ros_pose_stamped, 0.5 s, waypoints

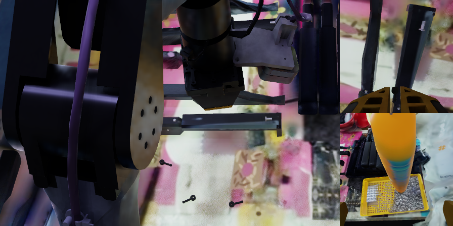R 191 -218 311, 83 0 -56, 0 -100 -1, 93. L 360 117 60, 0 1 -100, -99 -17 -1, 5. Camera -109 2 714, 55 22 -81, 12 -98 -18
right_pose: {position: {x: 0.1911, y: -0.2179, z: 0.3112}, orientation: {x: -0.884, y: 0.004, z: -0.467, w: 0.005}}
right_gripper: {position: 0.0929}
left_pose: {position: {x: 0.3601, y: 0.1166, z: 0.0605}, orientation: {x: -0.764, y: 0.645, z: 0.003, w: 0.007}}
left_gripper: {position: 0.0054}

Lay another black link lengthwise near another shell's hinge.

right_pose: {position: {x: 0.1911, y: -0.2177, z: 0.3113}, orientation: {x: -0.884, y: 0.004, z: -0.468, w: 0.005}}
right_gripper: {position: 0.0930}
left_pose: {position: {x: 0.4137, y: 0.1516, z: 0.0719}, orientation: {x: -0.728, y: 0.686, z: 0.006, w: 0.001}}
left_gripper: {position: 0.0018}
